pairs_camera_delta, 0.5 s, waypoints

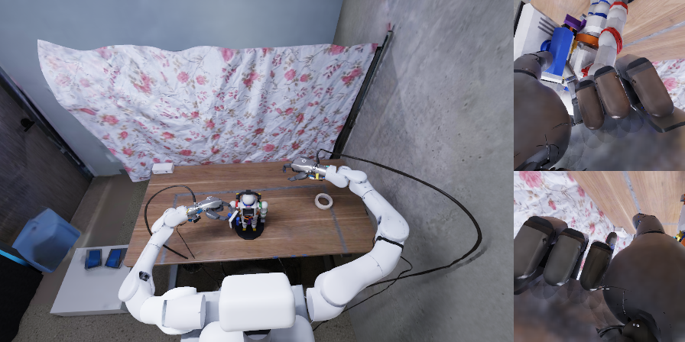R 161 22 1190, -47 44 76, 42 87 -24, 30, tips -46 -135 236, -45 -175 240, -20 -140 138, -1 -142 133, 16 -149 128. L -139 235 1157, 64 67 38, 39 -71 59, 9, tips -79 152 209, -80 176 215, -43 152 124, -25 150 119, -8 162 111. Camera 1284, 1 -65 -76

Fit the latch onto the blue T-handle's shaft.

R: position x=+30 y=-21 z=+20 rotation rx=-11.9 ry=+2.8 rz=+11.9 grip=+3 thumb thumb_x=+0 thumb_y=+0 thumb_z=+0 index index_x=+0 index_y=+0 index_z=+0 | L: position x=+0 y=+0 z=+0 rotation rx=+0.0 ry=-0.1 rz=-0.1 grip=-9 thumb thumb_x=+0 thumb_y=-1 thumb_z=+0 index index_x=+0 index_y=+0 index_z=+0 middle middle_x=+0 middle_y=+0 middle_z=+0
